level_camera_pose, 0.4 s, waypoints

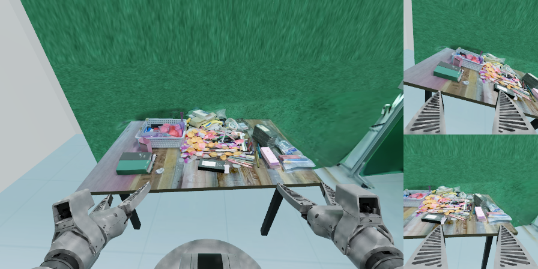R 300 402 330, 3 35 94, 100 -4 -2, 119. L -227 424 327, 2 39 92, 95 -30 11, 119. Base. Camera 638, 0 54 84, 100 0 0
R575601332503535594600496498119 L443606332502539592595470511119 B500500500

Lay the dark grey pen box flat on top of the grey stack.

B519507502
